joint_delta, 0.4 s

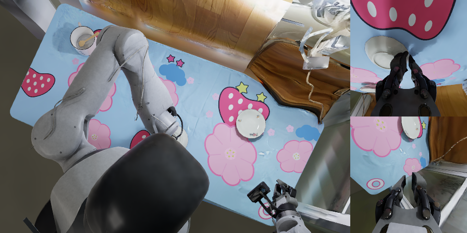R joints 17 -2 -38 -116 -79 -22 5, 391 -280 174, 50 45 -74, 82 5 57, 15. L joints -6 -70 54 -110 96 -38 -16, 231 142 16, -1 1 -100, -7 100 1, 0. Camera 149 -18 1470, 10 11 -99, 74 -67 0

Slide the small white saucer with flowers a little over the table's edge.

R500500500500500500500501 L510425470540433492482500
